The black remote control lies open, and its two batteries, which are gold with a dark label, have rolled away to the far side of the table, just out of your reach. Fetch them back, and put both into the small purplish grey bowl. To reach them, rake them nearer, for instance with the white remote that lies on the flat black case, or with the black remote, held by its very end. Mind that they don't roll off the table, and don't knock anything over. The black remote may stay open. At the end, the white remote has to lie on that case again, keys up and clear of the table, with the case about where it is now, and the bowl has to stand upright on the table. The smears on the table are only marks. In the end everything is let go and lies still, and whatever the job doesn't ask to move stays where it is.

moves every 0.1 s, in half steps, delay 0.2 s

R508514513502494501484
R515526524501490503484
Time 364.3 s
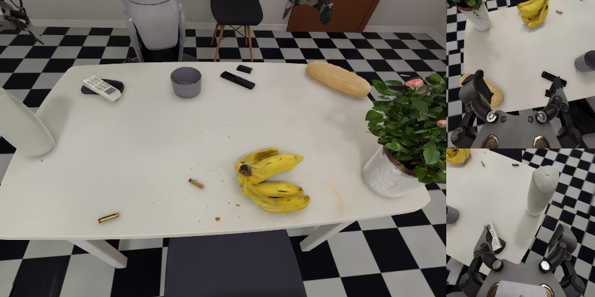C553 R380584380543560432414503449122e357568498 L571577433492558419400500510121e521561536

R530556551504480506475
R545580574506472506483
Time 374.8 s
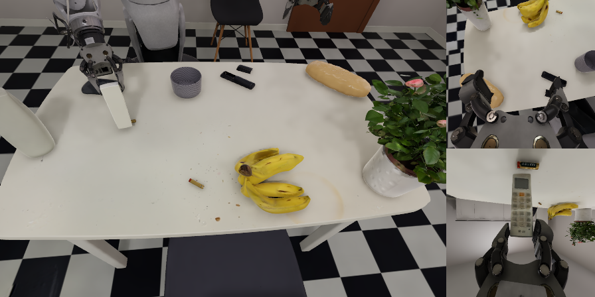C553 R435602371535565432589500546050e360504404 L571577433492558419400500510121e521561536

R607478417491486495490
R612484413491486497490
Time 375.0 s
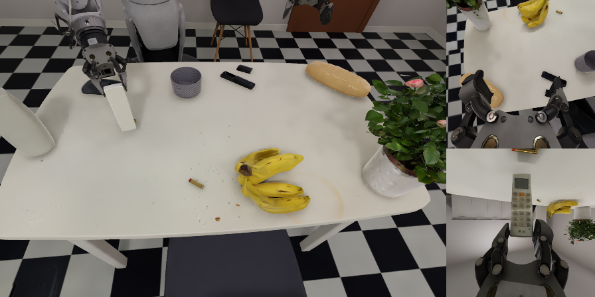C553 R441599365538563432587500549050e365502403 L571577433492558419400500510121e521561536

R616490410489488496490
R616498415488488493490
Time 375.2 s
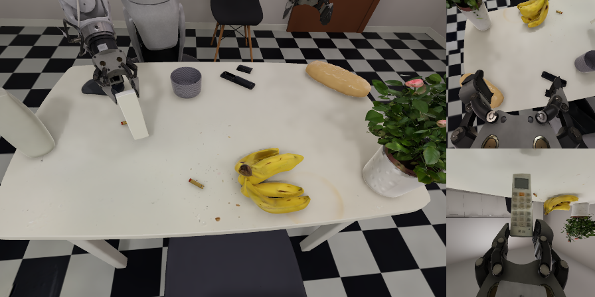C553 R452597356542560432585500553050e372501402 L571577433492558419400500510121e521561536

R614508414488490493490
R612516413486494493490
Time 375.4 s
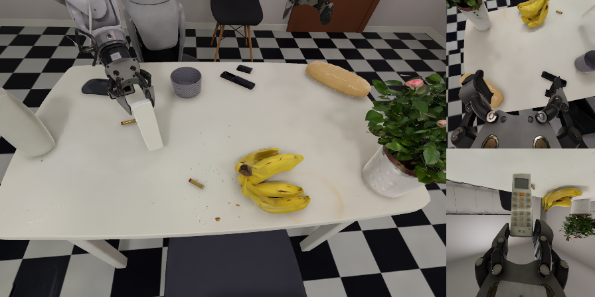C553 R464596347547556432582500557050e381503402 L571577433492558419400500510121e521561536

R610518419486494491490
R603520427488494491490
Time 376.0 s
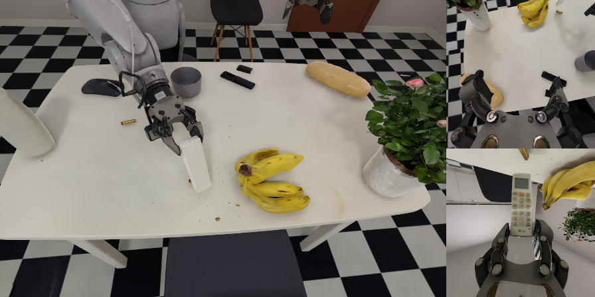C553 R493599323555543428579502562050e409526411 L571577433492558419400500510121e521561536

hold
hold
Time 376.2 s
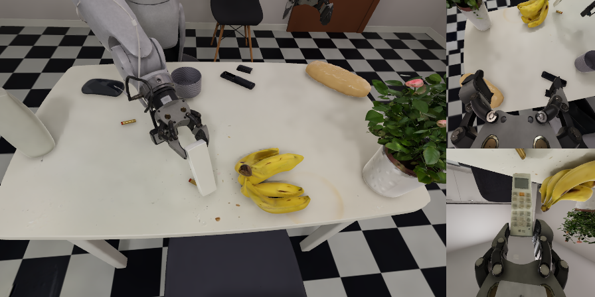C553 R495600323555542428579502562050e412530414 L571577433492558419400500510121e521561536

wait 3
R500506500
R500510500
R503518503504498501490
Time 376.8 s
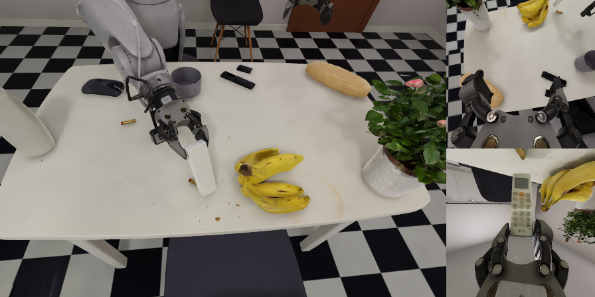C553 R495600322555542428579502562050e412530415 L571577433492558419400500510121e521561536

R505524504
R501518503509500505490
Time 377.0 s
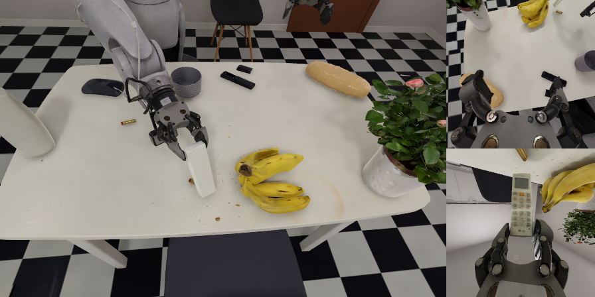C553 R494601322555543428579502562050e413532416 L571577433492558419400500510121e521561536

R502514505514500509490
R501496503512500509490
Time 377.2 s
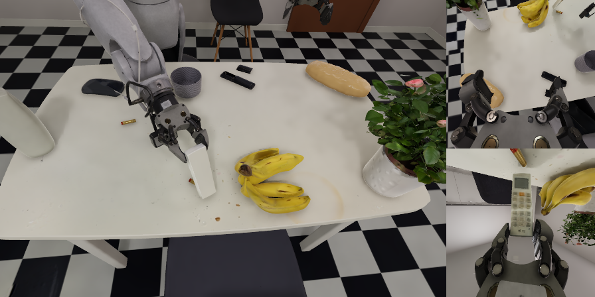C553 R494604322555545430578502562050e415534418 L571577433492558419400500510121e521561536

R499494504512500509490
R495494507514500507490
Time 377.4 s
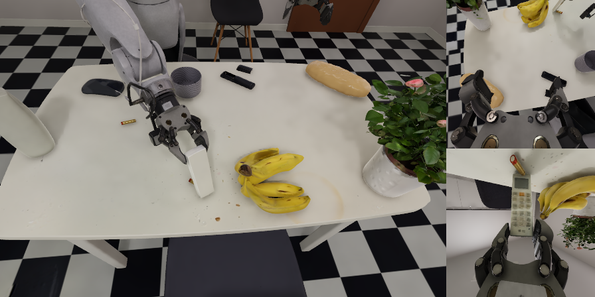C553 R495605323553550432578501562050e415533418 L571577433492558419400500510121e521561536

R489494507512502507490
R485494512509500505490
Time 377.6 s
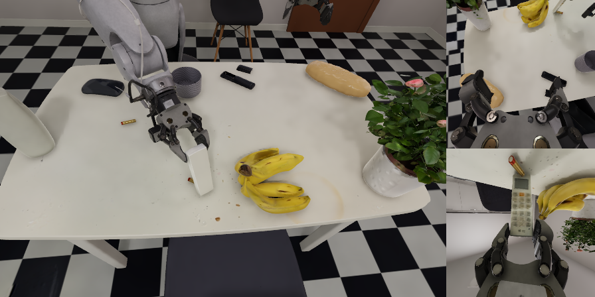C553 R494605324552555434578501562050e415530416 L571577433492558419400500510121e521561536

R483494513507500505490
R479496518
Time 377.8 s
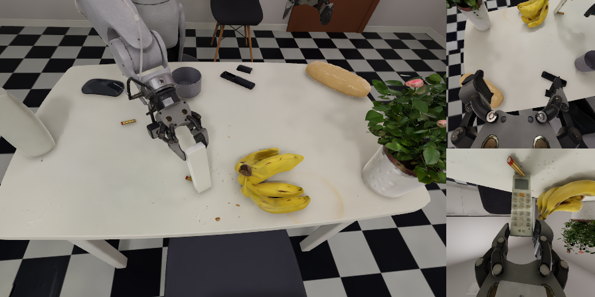C553 R494605325550558436578500562050e414528415 L571577433492558419400500510121e521561536

R478496520502500501490
R474498525
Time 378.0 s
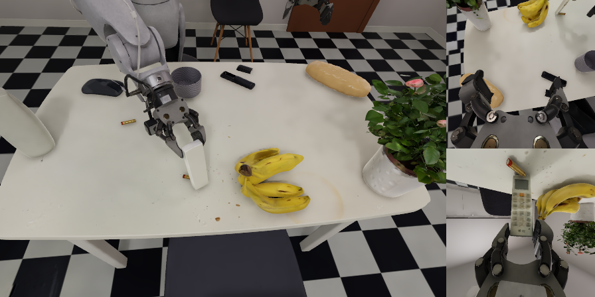C553 R492605327549561438578500562050e411523411 L571577433492558419400500510121e521561536

R471496526502500501490
R470496530e452476478
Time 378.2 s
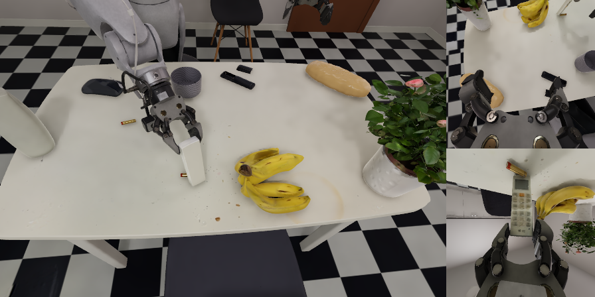C553 R489605329549562438578500562050e408520409 L571577433492558419400500510121e521561536

R469496533e450480480
R465498536503500499490
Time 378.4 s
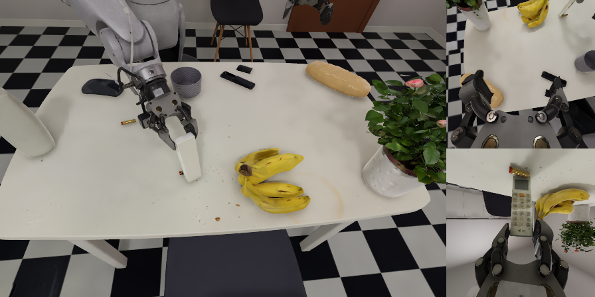C553 R486605332549562439578501563050e404517407 L571577433492558419400500510121e521561536

R466496541
R462496546502498501490
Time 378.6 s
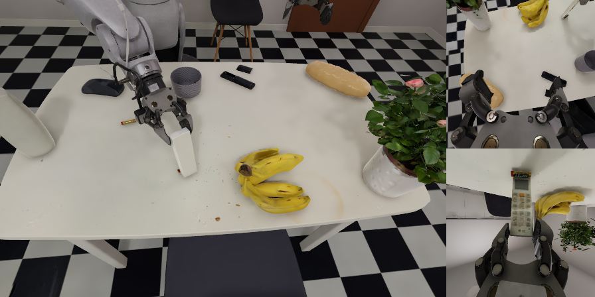C553 R484605335549562439578501562050e400515405 L571577433492558419400500510121e521561536

R460496551
R456498556504500501490
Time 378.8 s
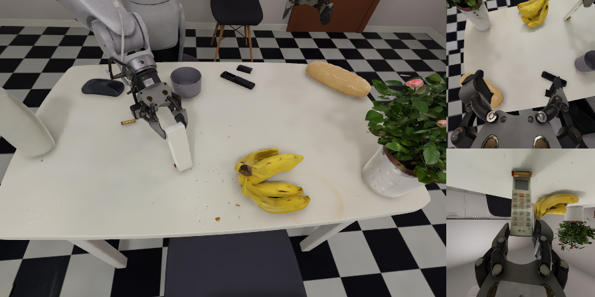C553 R480604341549563439578500563050e395512403 L571577433492558419400500510121e521561536

R456498563
R455496565502498501490
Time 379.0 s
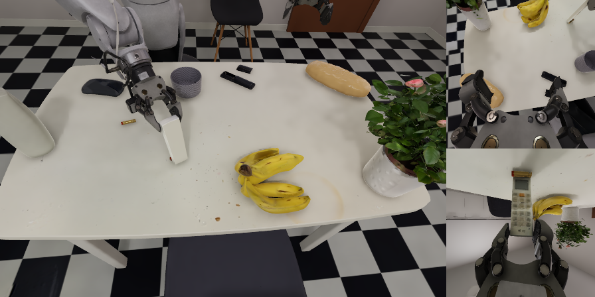C553 R476604346549563440577500564050e390510402 L571577433492558419400500510121e521561536

R453498564
R454498562502498501490
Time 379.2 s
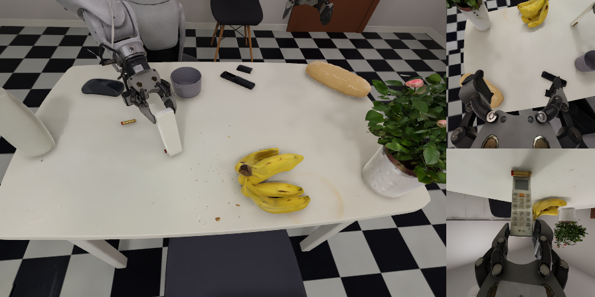C553 R472604353549564441577500564050e386508402 L571577433492558419400500510121e521561536

R456498563
R462498552504500501490
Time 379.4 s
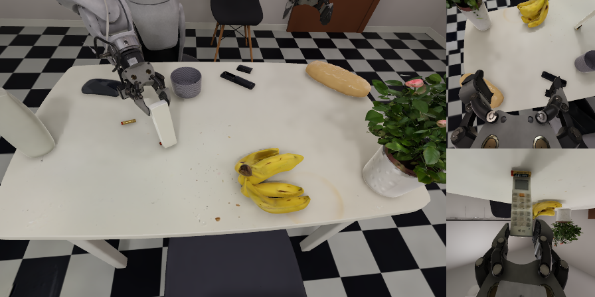C553 R468604358549564441577500564050e382507401 L571577433492558419400500510121e521561536

R467500545
R480496525e476500502
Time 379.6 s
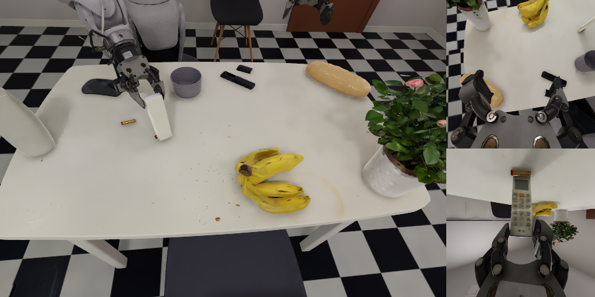C553 R463604366549565442576500565050e377506401 L571577433492558419400500510121e521561536

R488498515
R496498505
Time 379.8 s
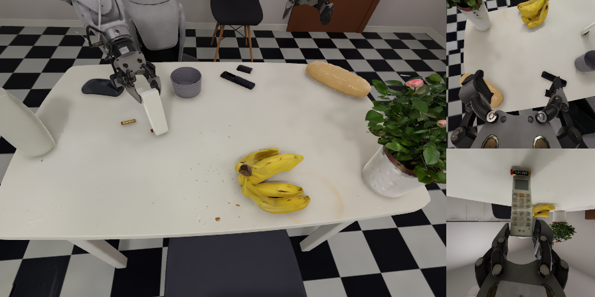C553 R460604369549566442576500565050e375505402 L571577433492558419400500510121e521561536

hold
hold
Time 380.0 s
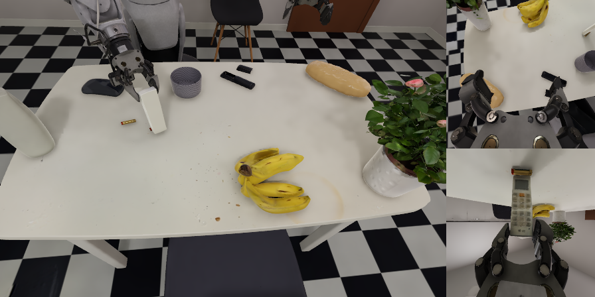C553 R459604370549566442576500565050e374506402 L571577433492558419400500510121e521561536

hold
R503490497
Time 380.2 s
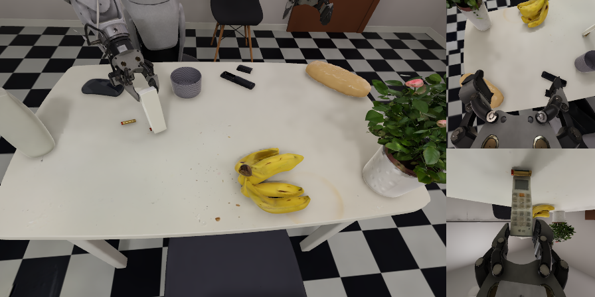C553 R459604370549566443576500565050e373506402 L571577433492558419400500510121e521561536

R504484495497500497490
R497476497502508488490
R489474502509516480490
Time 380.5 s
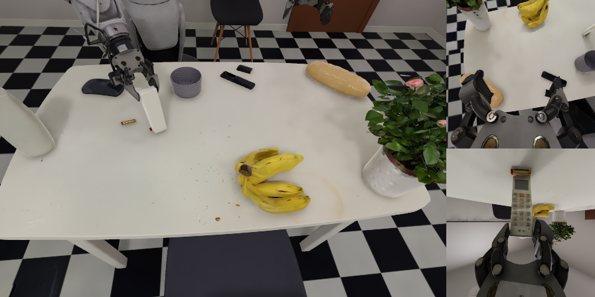C553 R459603370549565442576499565050e373505402 L571577433492558419400500510121e521561536

R470484517522526468490
R454496532533536457490
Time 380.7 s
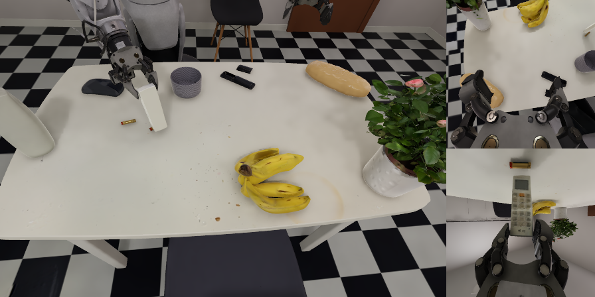C553 R459600370550563441579495562050e370506402 L571577433492558419400500510121e521561536

R440504538540540455490
R439506539540540455490
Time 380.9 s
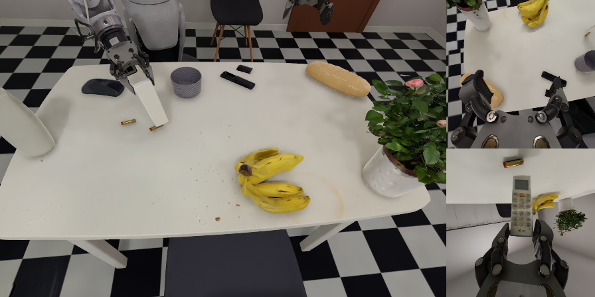C553 R456599372553561441583479552050e363508404 L571577433492558419400500510121e521561536

R440504536539542457490
R441506538541542457490
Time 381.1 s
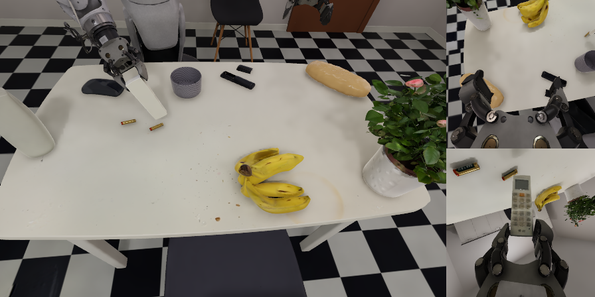C553 R450599376555561443583458536050e353513407 L571577433492558419400500510121e521561536

R441506538542542456490
R440508538543542458490
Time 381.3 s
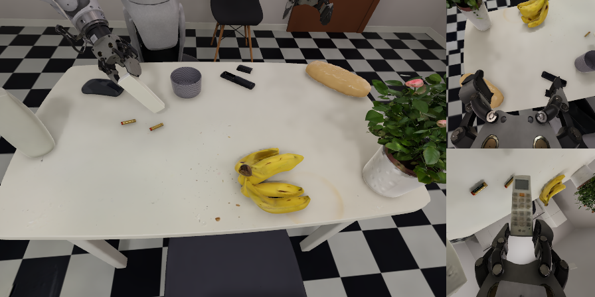C553 R446599379556560443581445521050e346516410 L571577433492558419400500510121e521561536

R440510538542540460490
R441510538543540458490e435514568
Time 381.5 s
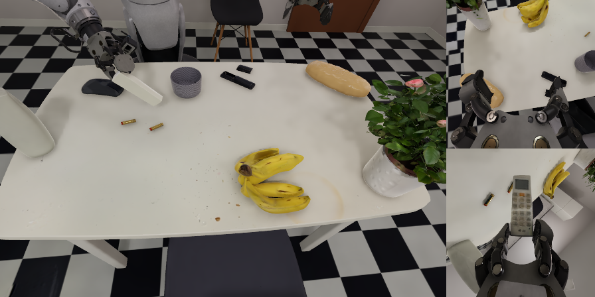C553 R439600384558559444569428494050e337518417 L571577433492558419400500510121e521561536

R441514540545540459490e439510567
R440518538544542461490
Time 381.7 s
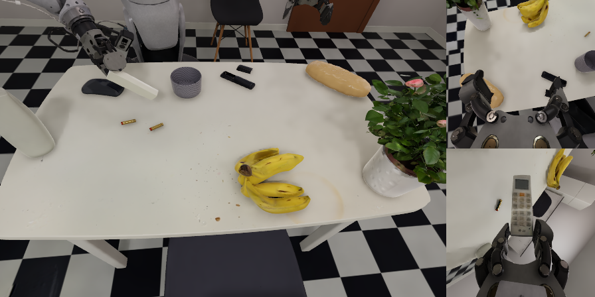C553 R434601388559559444555421474050e330520423 L571577433492558419400500510121e521561536

R441520538543540463490
R443520541545540463490
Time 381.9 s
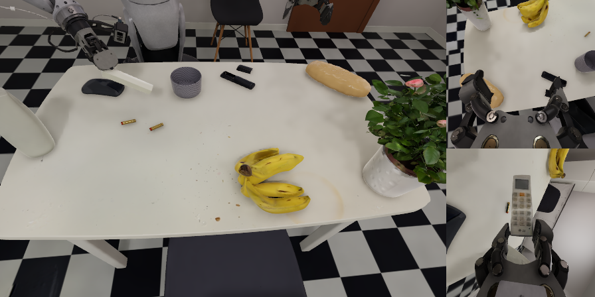C553 R429602391560559445541419458050e326520428 L571577433492558419400500510121e521561536

R441522538545540463490
R441526538545540463490
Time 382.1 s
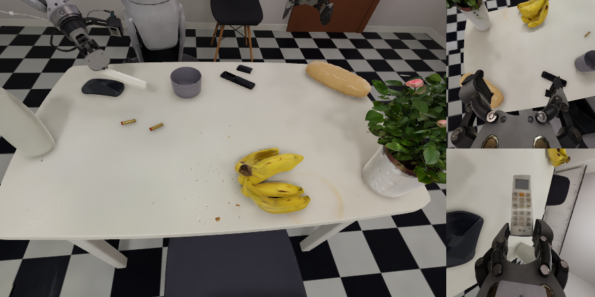C553 R422604396560559446517425436050e321519435 L571577433492558419400500510121e521561536

R440532538547540464490
R440536538546540466490
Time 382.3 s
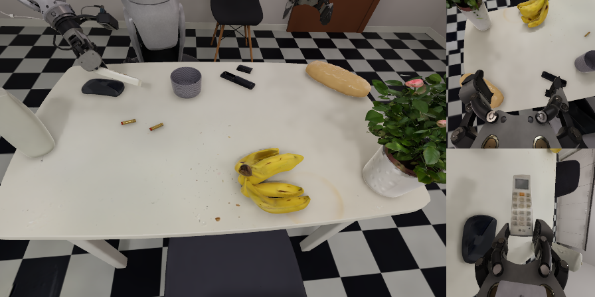C553 R417606400561559448497436423050e317518440 L571577433492558419400500510121e521561536

R438540537546540468490
R440544538548540468490
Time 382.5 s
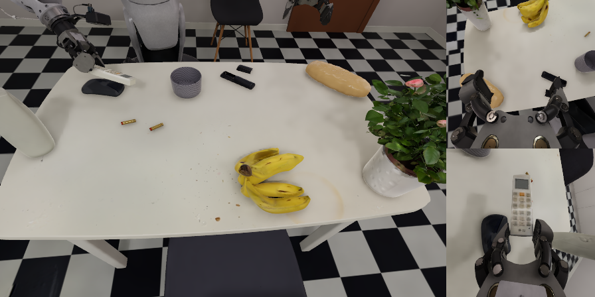C553 R412609405562560450477452415050e315517444 L571577433492558419400500510121e521561536

R450550533539532474490
R461554526530524481490
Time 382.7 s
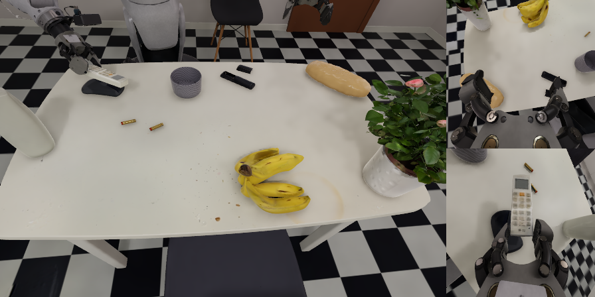C553 R408612407563560450463467413050e314516446 L571577433492558419400500510121e521561536

R479554518519512490490
R493548508506504496490
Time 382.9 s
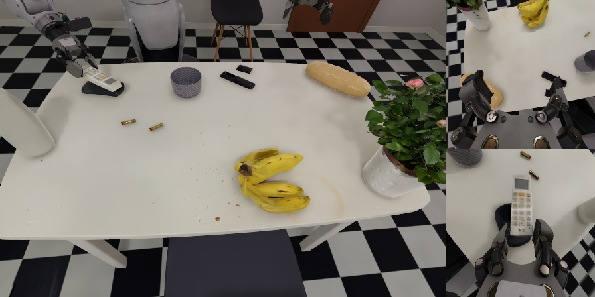C553 R401618411563561452447488416050e313516447 L571577433492558419400500510121e521561536

R503530503
R503516503e504514501
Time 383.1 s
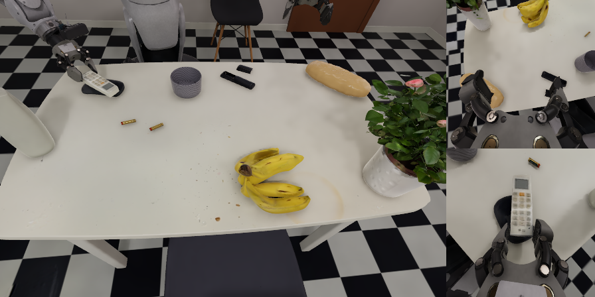C553 R399623412563562453444493418050e314518446 L571577433492558419400500510121e521561536

R504506501500500500519e500508506
R499506504500500500519
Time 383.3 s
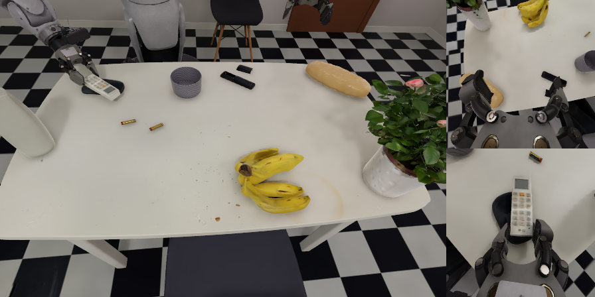C553 R399626412563562453444494418050e315520444 L571577433492558419400500510121e521561536

R499502502500500500515
hold
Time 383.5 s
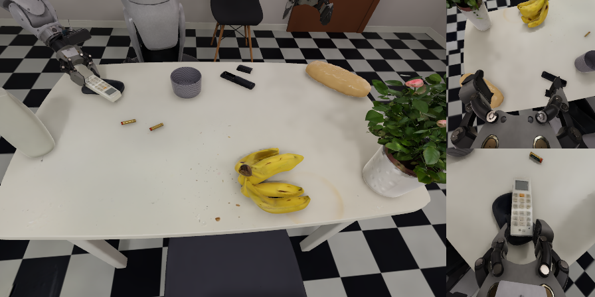C553 R400626413563562453444494418058e315521445 L571577433492558419400500510121e521561536

hold
hold
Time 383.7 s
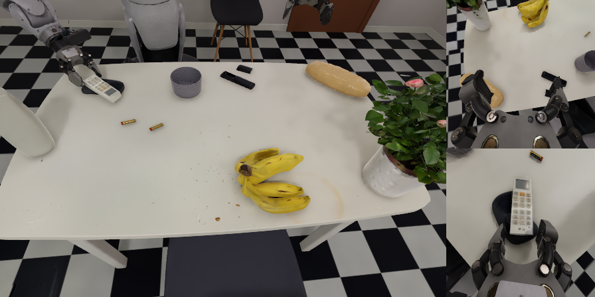C553 R399626413563562453444494418067e315521445 L571577433492558419400500510121e521561536

R497490501500500500512
R492478504500500500512
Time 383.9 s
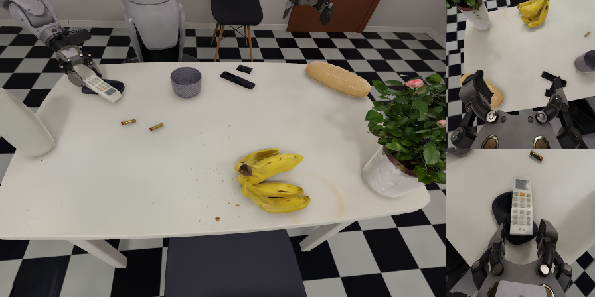C553 R399626413563562453444494418067e315521445 L571577433492558419400500510121e521561536

R478450501500500500523
R467426497500500500518
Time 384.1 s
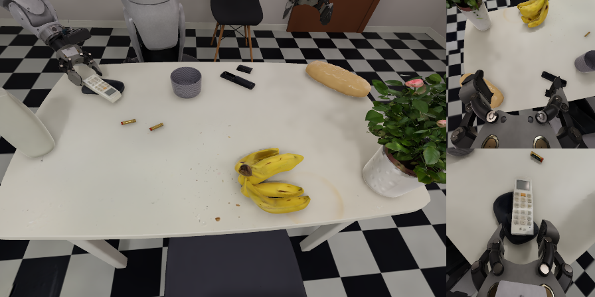C553 R399625413563562453444494417074e315519446 L571577433492558419400500510121e521561536

R457408484498502499515
R452402478497504501507
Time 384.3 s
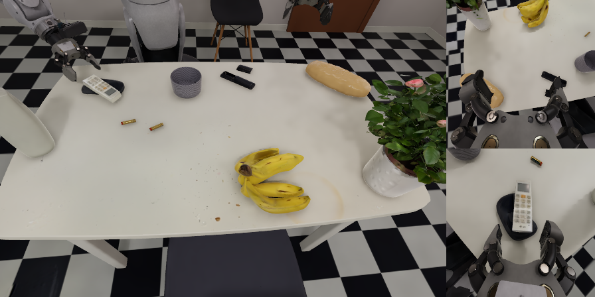C553 R398620414563562454445495417089e312514450 L571577433492558419400500510121e521561536

R459424477
R470448483
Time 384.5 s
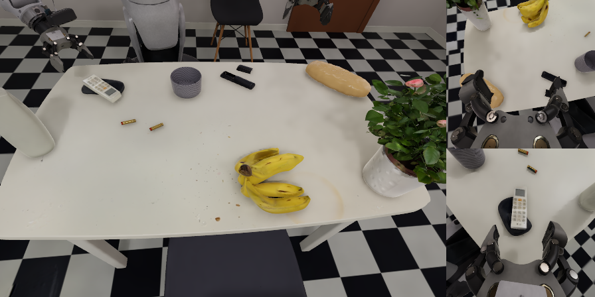C553 R394610413564562455445496417097e310507457 L571577433492558419400500510121e521561536

R486476491
R493492495
